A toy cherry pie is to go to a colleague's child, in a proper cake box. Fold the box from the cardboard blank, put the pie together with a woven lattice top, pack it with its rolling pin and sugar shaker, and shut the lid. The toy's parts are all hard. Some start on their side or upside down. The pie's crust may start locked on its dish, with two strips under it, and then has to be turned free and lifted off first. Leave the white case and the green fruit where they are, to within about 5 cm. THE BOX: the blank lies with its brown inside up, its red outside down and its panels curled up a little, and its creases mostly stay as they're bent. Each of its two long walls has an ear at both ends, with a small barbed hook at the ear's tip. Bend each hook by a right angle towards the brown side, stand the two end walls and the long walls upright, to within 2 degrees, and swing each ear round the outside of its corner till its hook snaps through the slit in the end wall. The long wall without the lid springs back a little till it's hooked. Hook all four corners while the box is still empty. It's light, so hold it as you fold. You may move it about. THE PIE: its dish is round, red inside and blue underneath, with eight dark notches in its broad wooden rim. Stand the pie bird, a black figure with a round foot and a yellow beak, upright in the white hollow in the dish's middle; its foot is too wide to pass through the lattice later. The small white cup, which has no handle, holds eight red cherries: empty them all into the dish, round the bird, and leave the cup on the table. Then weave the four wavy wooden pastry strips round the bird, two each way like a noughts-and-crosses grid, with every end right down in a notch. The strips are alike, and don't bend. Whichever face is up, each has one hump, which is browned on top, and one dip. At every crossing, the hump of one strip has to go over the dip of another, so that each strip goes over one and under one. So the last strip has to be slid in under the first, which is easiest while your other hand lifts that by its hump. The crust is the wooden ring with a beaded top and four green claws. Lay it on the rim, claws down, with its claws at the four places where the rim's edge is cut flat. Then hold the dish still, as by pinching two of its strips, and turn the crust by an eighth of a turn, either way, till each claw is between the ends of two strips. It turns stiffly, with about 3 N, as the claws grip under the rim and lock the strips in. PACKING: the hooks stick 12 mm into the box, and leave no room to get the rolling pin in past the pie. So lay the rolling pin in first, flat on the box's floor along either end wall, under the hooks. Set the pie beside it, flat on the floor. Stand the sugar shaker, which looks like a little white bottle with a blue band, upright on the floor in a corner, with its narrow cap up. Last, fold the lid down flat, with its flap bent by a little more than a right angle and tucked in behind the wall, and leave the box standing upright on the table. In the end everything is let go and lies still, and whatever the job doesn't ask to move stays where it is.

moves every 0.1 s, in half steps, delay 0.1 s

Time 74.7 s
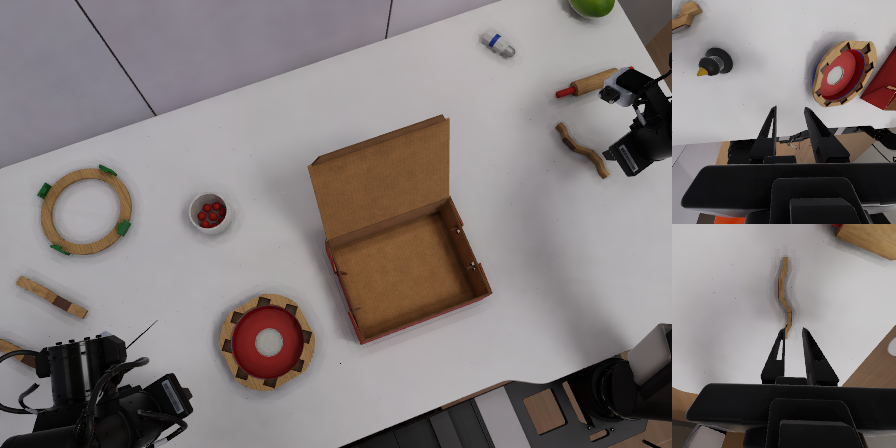C577 R604702328485597519580501560022 L449690238518597519586475545036

L416502482541550526500
L415516480537550531500
L405528478535544536500
L428530481523528527500
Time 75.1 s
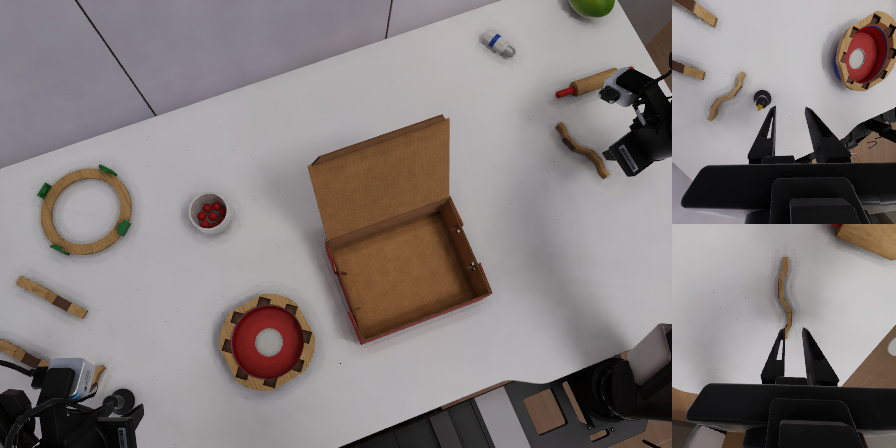C577 R604702328485597519580501560022 L433692235513591540599487496037

L452526484512514518500
L477514493505506509500
L491508496
L498504499
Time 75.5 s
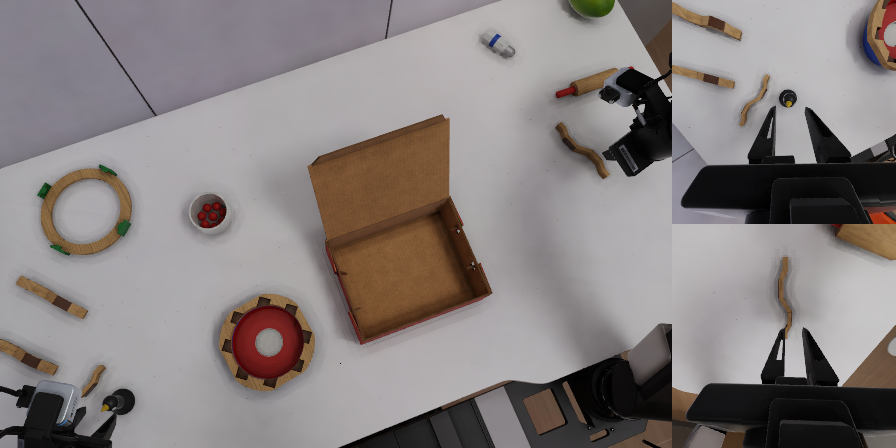C577 R604702328485597519580501560022 L425695233508588547599499485037

hold
hold
hold
L501514503
L503524508497500501500
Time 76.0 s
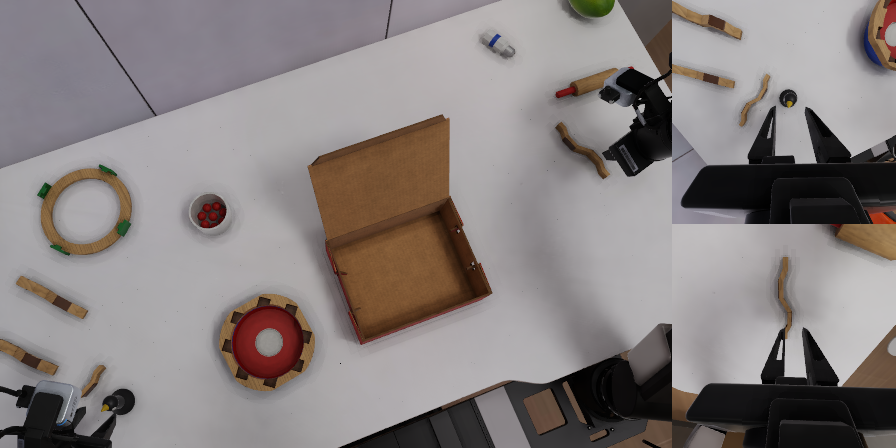C577 R604702328485597519580501560022 L425696233507588547599499485037

L505536513
L506542516
L506536511
L506526507
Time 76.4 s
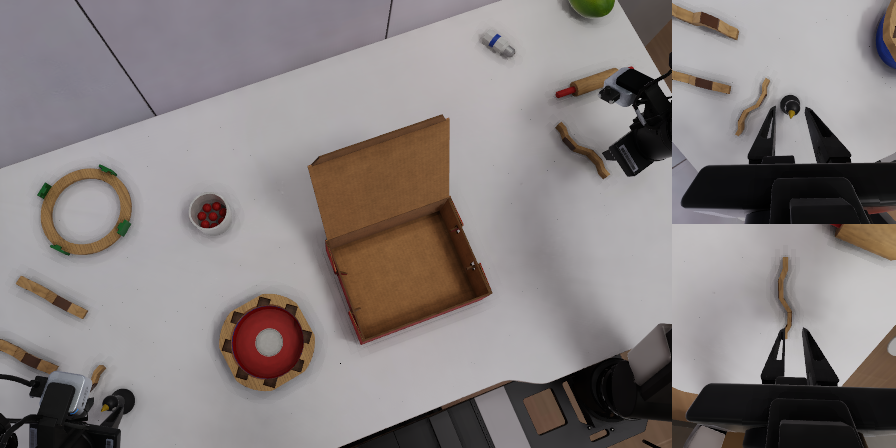C577 R604702328485597519580501560022 L425702236507588547599500485037

L502514505496502498463
L502506501498502499463
L500502500498500499478
L500502500498500499481
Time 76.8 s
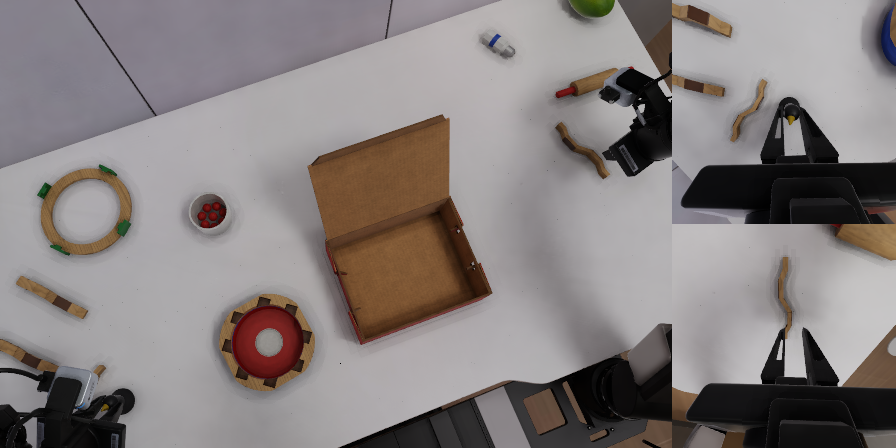C577 R604702328485597519580501560022 L426704237508588547599499485020

L500502500500500500481
L500502500499500502481
hold
hold
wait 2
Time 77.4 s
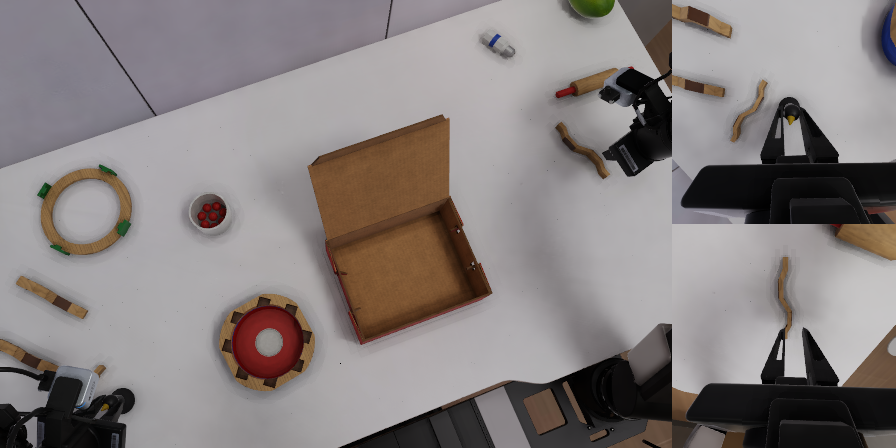C577 R604702328485597519580501560022 L426704237508588546599500485020

L500480500
L502460501
L531446519502506501490
L561440534501514503490
L594444544501524503490
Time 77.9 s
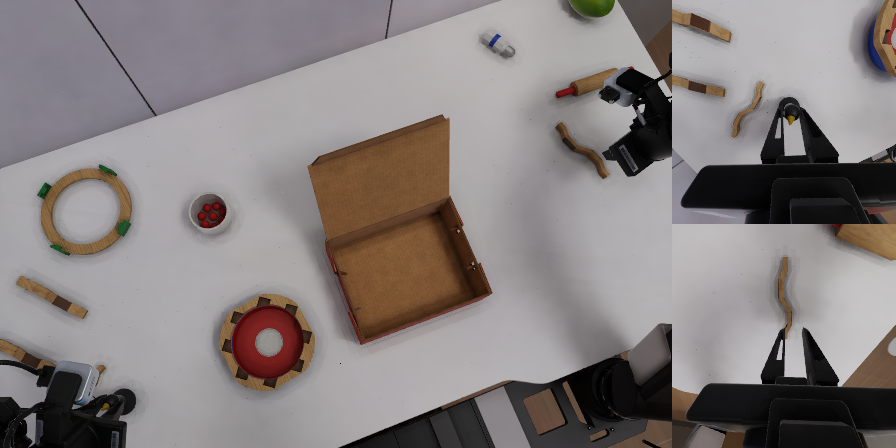C577 R604702328485597519580501560022 L429699238509590543599498484020

L609448550504526502490
L619460552506528502490
L619472552506528500490
L624488552507530499490
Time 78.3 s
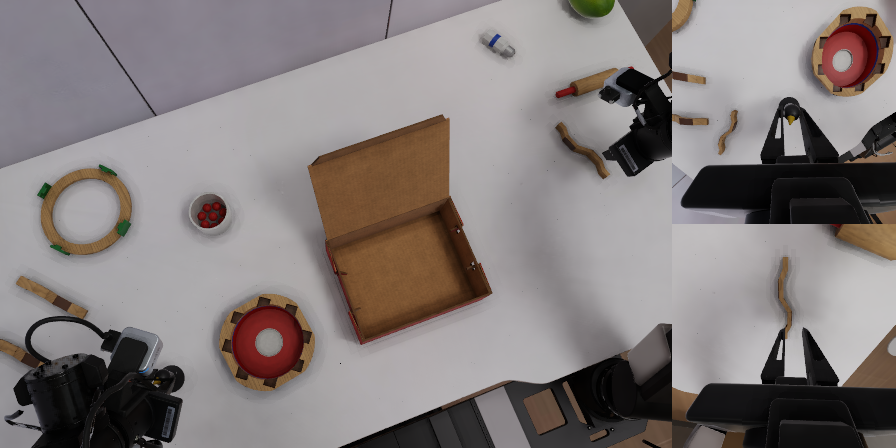C577 R604702328485597519580501560022 L449691246513590541596499471020

L621500553505528498490
L621512548503526497490
L617520547503526497490
L573536526501516498490
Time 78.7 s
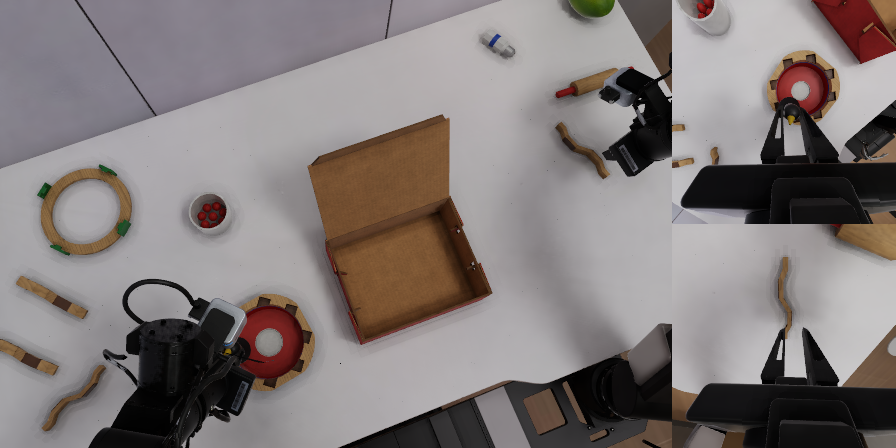C577 R604702328485597519580501560022 L471691255520589541590500456020

L533550509498506499490
L507544499
L503528499
L501510503
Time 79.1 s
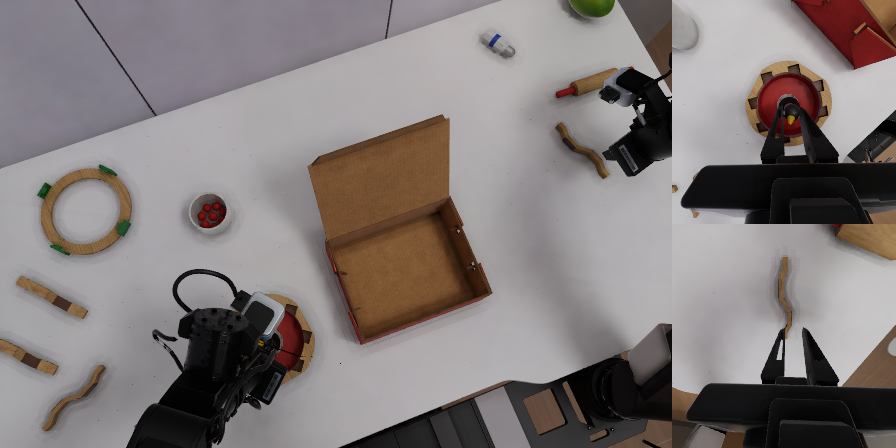C577 R604702328485597519580501560022 L477699257522589540588499452020

hold
hold
L500496504
L500496504
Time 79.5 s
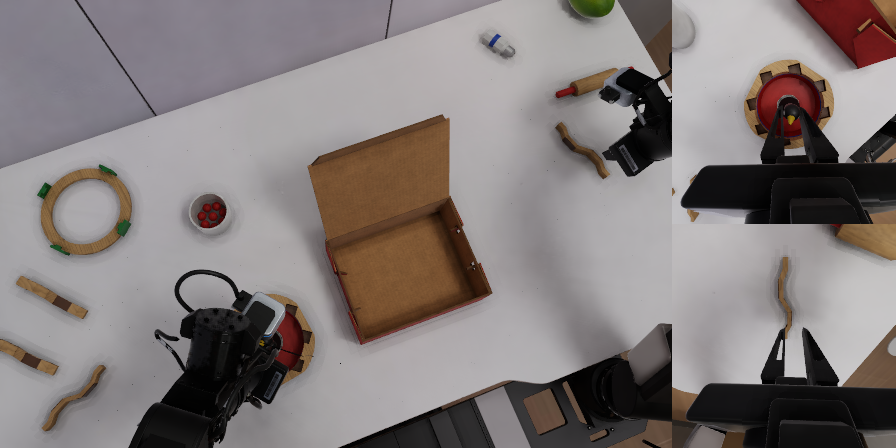C577 R604702328485597519580501560022 L477700257522589540588499452020

L501496503
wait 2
L499502502
L499506502503500499490
L497510501
L499514497
L498510499
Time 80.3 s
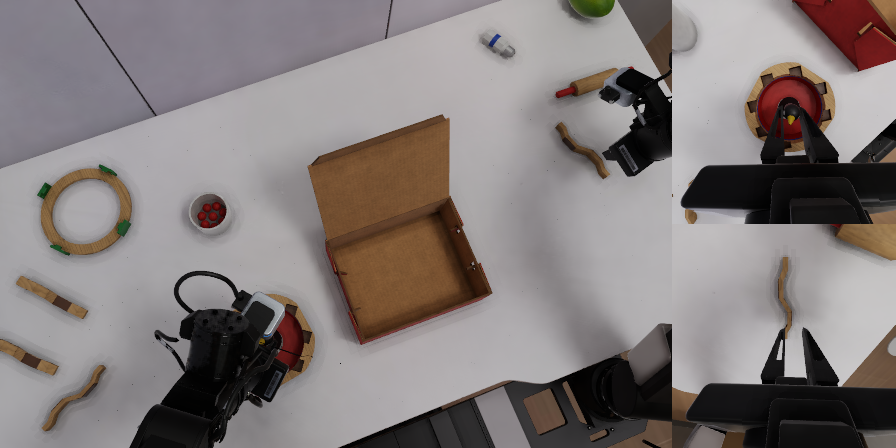C577 R604702328485597519580501560022 L478701258523588541588500452020

L498508499
L499506497500500500514
L499504497500502500511
L499502497498502499508
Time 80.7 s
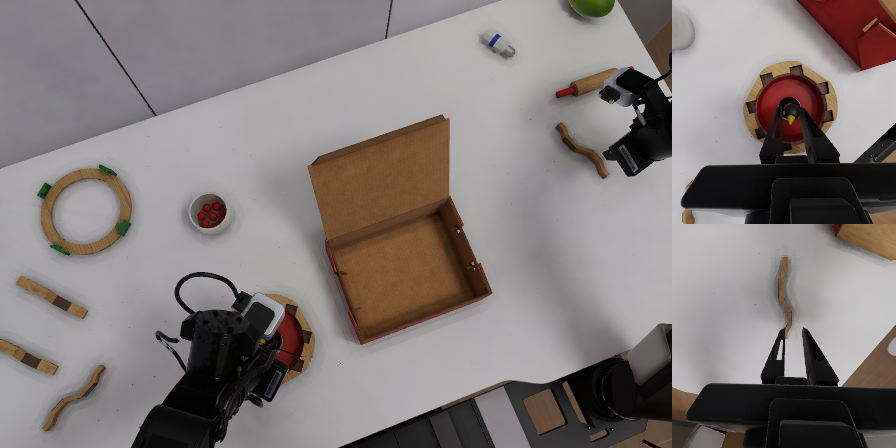C577 R604702328485597519580501560022 L478702258523588542588500452026

hold
hold
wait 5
L496482494
L493464486503498499500
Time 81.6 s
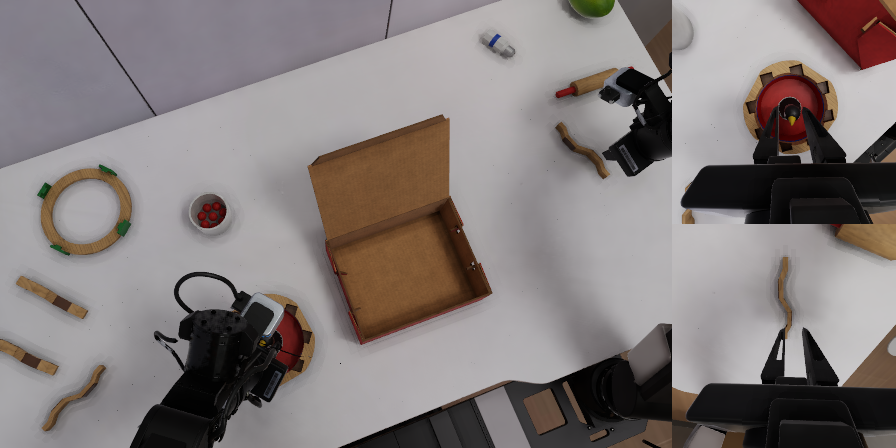C577 R604702328485597519580501560022 L477702258523588541587499452030

L482446497504502495500
L471436507505508489500
L454446548507514479500
L442460576508518471500
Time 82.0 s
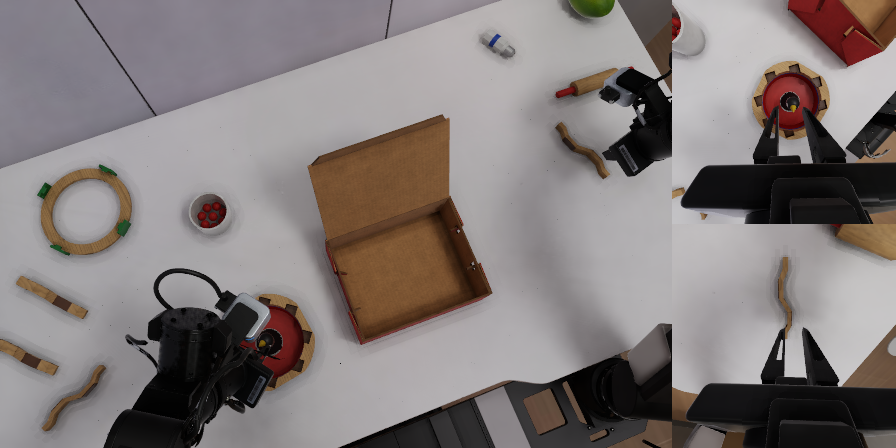C577 R604702328485597519580501560022 L474693257532586539583494445030

L429482592512514470500
L426498593517512470500
L431520588523512471520
L433536587526510474520
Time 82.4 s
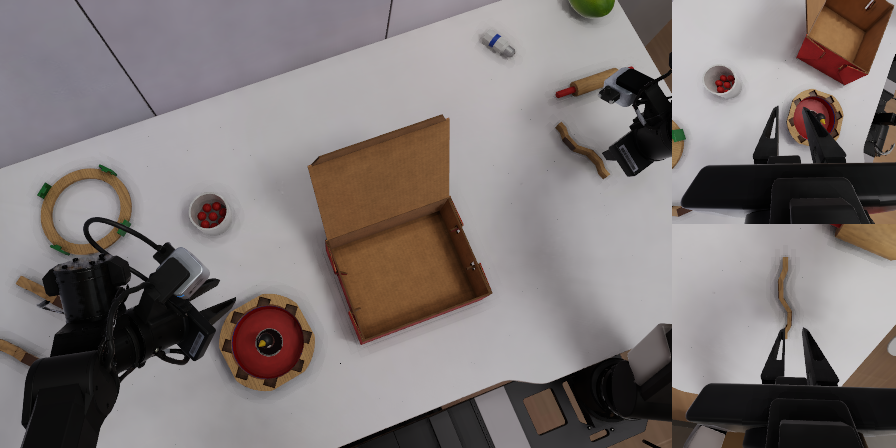C577 R604702328485597519580501560022 L464686274556570545571487431034

L436560581527508477536
L439572579527508477526
L444580572526510479522
L447582569527510483511
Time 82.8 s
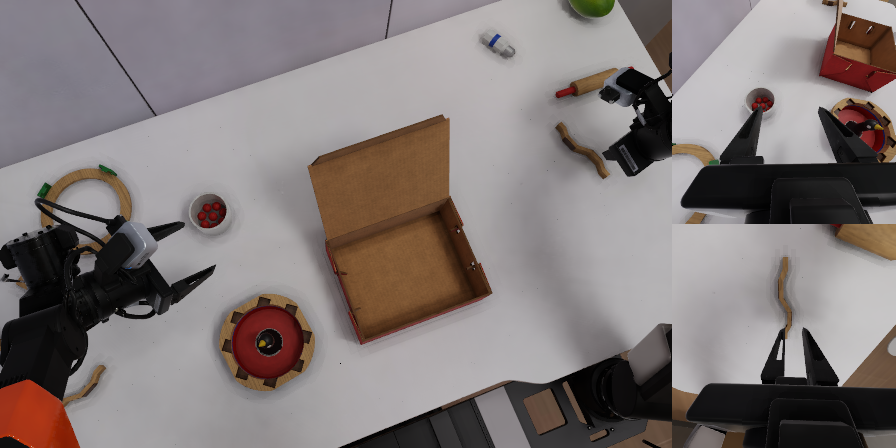C577 R604702328485597519580501560022 L453692290570547553563494422076

L461568553518506488505
L473554534510502491500
L488530514502502494500
L496514505
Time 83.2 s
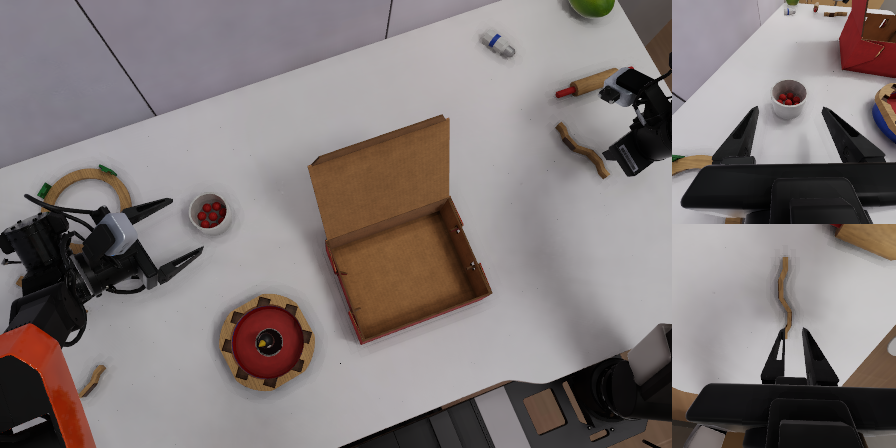C577 R604702328485597519580501560022 L447702299576534555559500419083

hold
hold
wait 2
L515504506
L528510510
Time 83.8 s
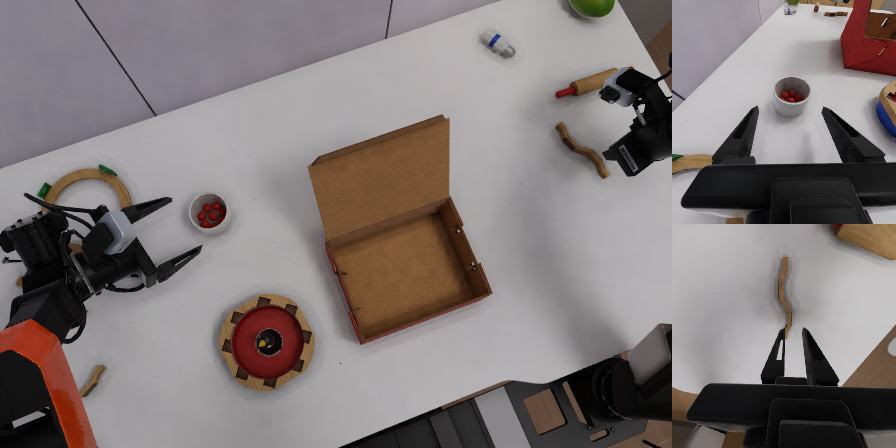C577 R604702328485597519580501560022 L446702299576534556559500419083

L542518513
L547522517
L544522520
L540524519
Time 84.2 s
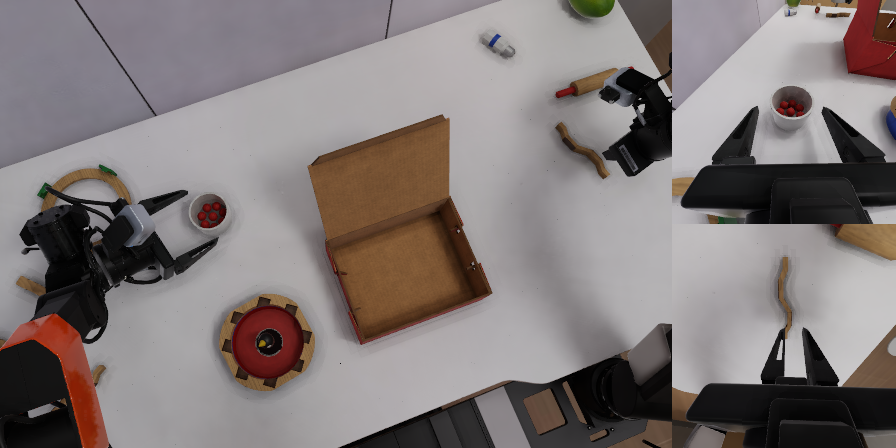C577 R604702328485597519580501560022 L453704303576533556559500419083

L529520514
L520516508
L511512505496498500460
L506508502497498501460
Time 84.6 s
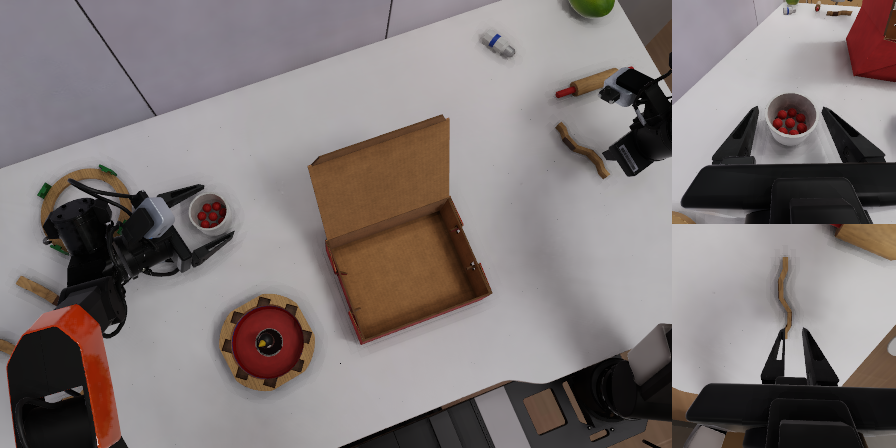C577 R604702328485597519580501560022 L457706305576533555559500419076

L504504500499500502460
L503504499498500499460
L503504499498500499460
L503504499499500502460
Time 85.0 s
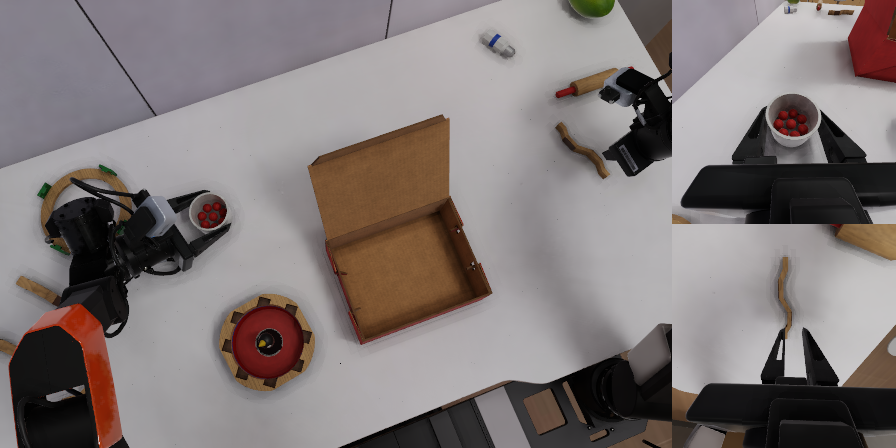C577 R604702328485597519580501560022 L457707306576534556559500419058

L503504499
hold
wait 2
L501482498
L501462498
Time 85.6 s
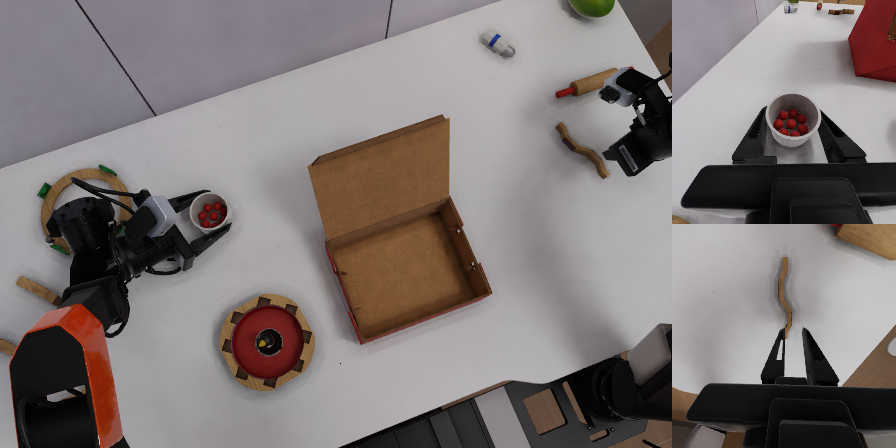C577 R604702328485597519580501560022 L457707306576534556559500419058

L497454471500500504490
L495452446505500509490
L495456420504500512490
L491462407505498515490
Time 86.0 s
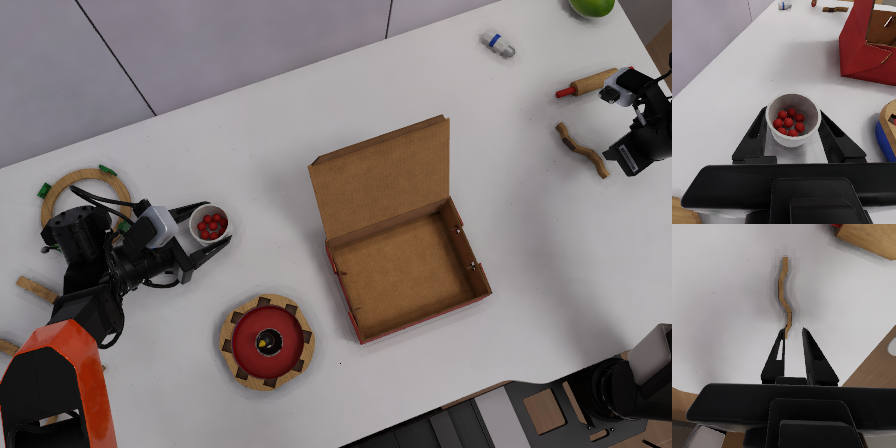C577 R604702328485597519580501560022 L458703298575538554559499419058

L492460401505498515490
L494460400505498515490
L493460402505498515490
L493462402505498515490
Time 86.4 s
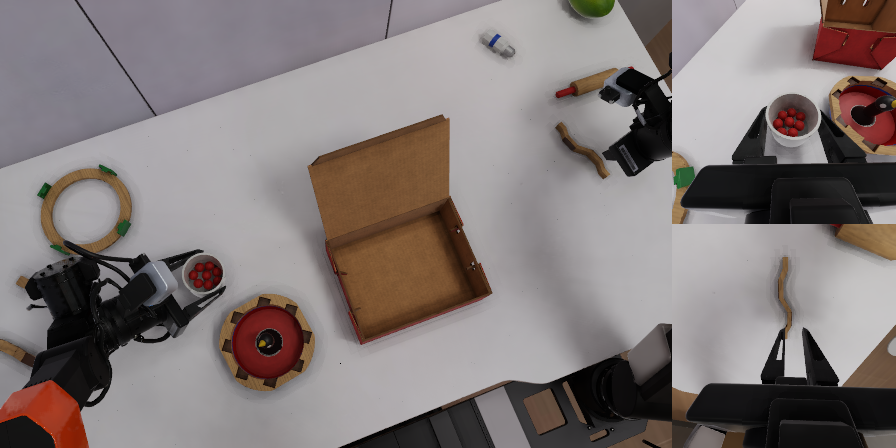C577 R604702328485597519580501560022 L458700279571546553558505419058

L494464406505498515490
L496466407505498515490
L496470431504498510490
L495474455506498507490
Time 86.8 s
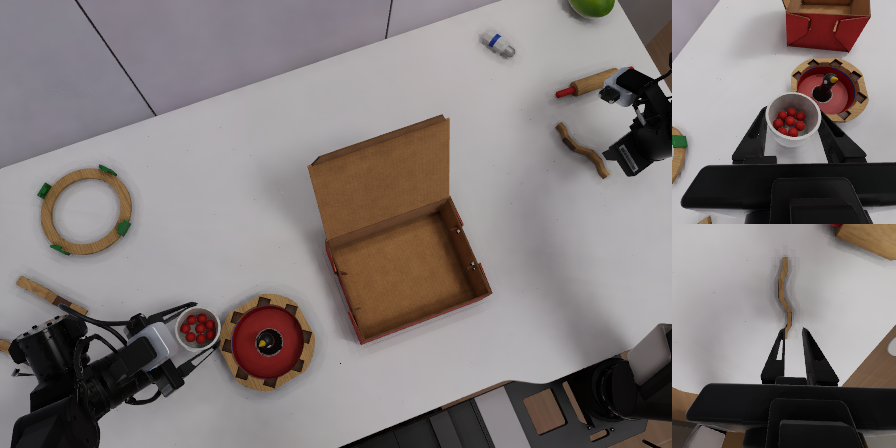C577 R604702328485597519580501560022 L458697261566553553557509419058

L495482481507498505490
L494490493
L496494500
L495494502
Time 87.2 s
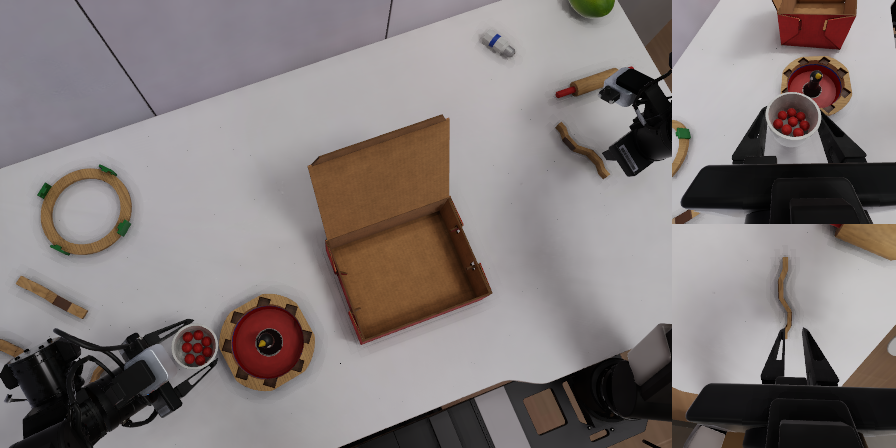C577 R604702328485597519580501560022 L457695256565554554558512419058

L497496501
L497494501
L497496501
hold
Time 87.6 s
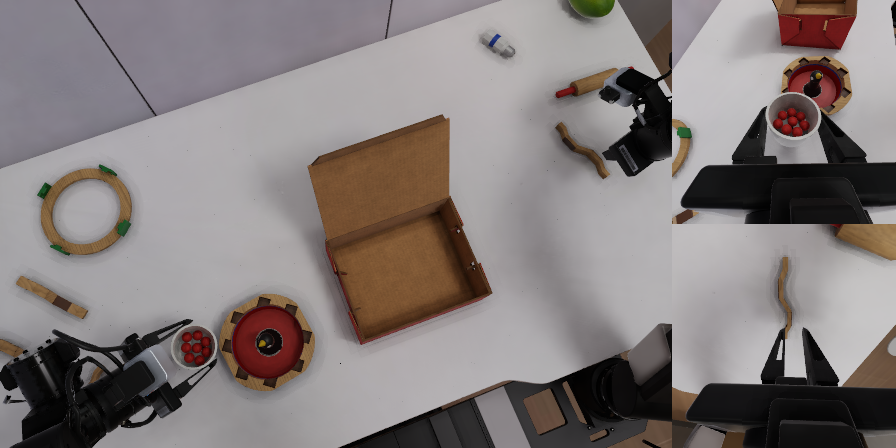C577 R604702328485597519580501560022 L457695256564554554558512419058

hold
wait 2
L504500502498502514490
L507502505497502529490
L513498505497502544490
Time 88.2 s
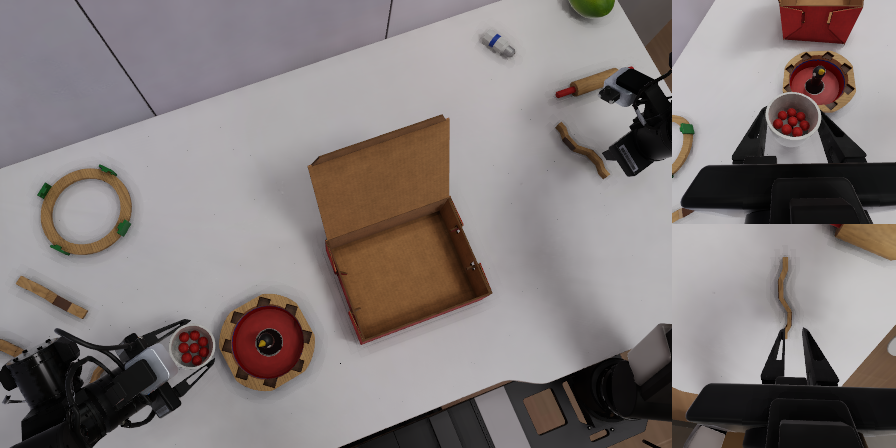C577 R604702328485597519580501560022 L456696257560559554558515420058

L516498504497504553490
L523494503499506554490
L524494504498506551490
L525498502497506549490
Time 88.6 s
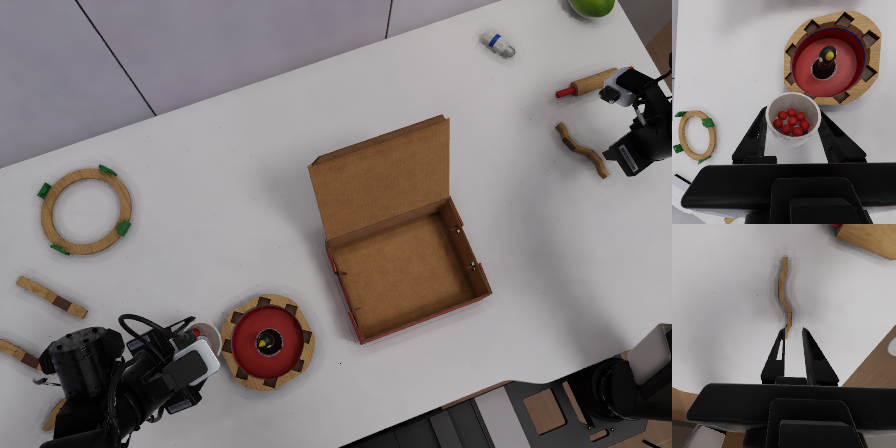C577 R604702328485597519580501560022 L457698257533580550549531419058

L524502504496506546490
L523502501495506543490
L523502503496506540490
L521502502496506535490
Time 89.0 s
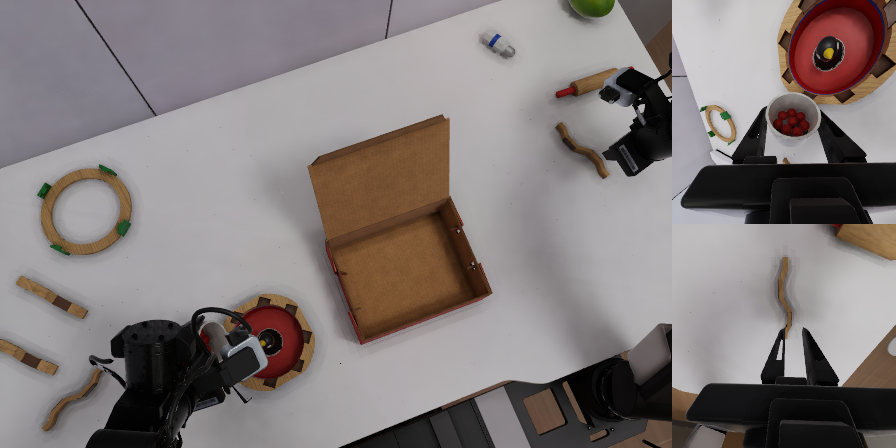C577 R604702328485597519580501560022 L459698258505588548536543417058

L519506501495504533490
L516504502495504533490
L516504502494504534490
L514504502495504533490
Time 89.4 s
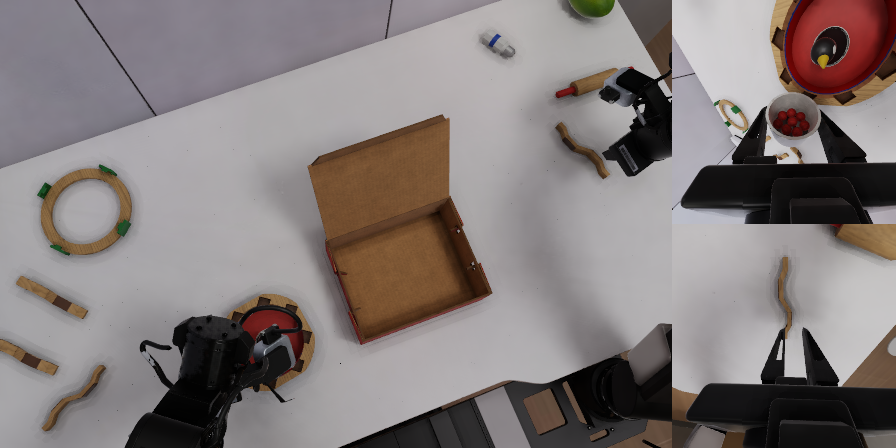C577 R604702328485597519580501560022 L460698258483587546524548416058

L516506502494504530490
L514504502494502530490
L514504502494502530490
L514504502494504530490
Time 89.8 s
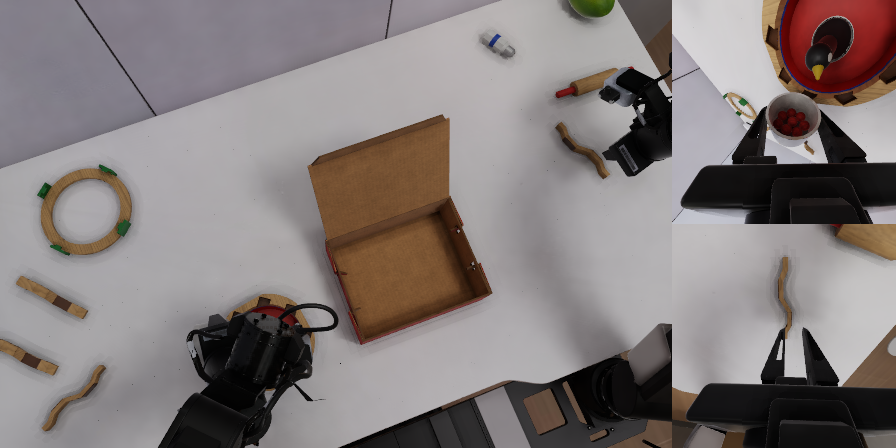C577 R604702328485597519580501560022 L461698258465583543513550415058

L514504502494504530490
L514504504496502531490
L512504503496502531490
L513504501494504530490
